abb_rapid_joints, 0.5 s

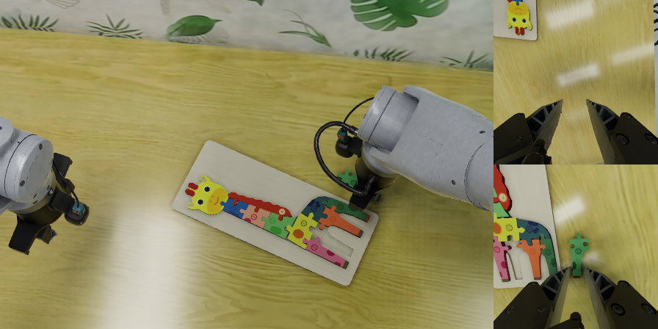R joints 7 -78 -61 -69 90 34 25, 461 -134 29, 0 0 -100, 91 -41 0, 20. L joints -13 -13 35 -108 -3 17 -66, 327 337 122, 0 0 -100, -97 23 0, 37. Camera 100 27 1084, 34 4 -94, 11 -99 0
T_ROB_R: MoveAbsJ [6.8,-77.9,-60.6,-68.6,90.0,34.2,24.8], vmax, fine, tool0;
T_ROB_R: g_MoveTo 20.4;
T_ROB_L: MoveAbsJ [-12.5,-13.4,35.3,-108.4,-2.9,16.7,-66.0], vmax, fine, tool0;
T_ROB_L: g_MoveTo 37.0;

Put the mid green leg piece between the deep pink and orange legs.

T_ROB_R: MoveAbsJ [5.3,-77.6,-59.9,-67.4,89.4,34.2,24.9], vmax, fine, tool0;
T_ROB_R: g_MoveTo 19.7;
T_ROB_L: g_MoveTo 36.7;
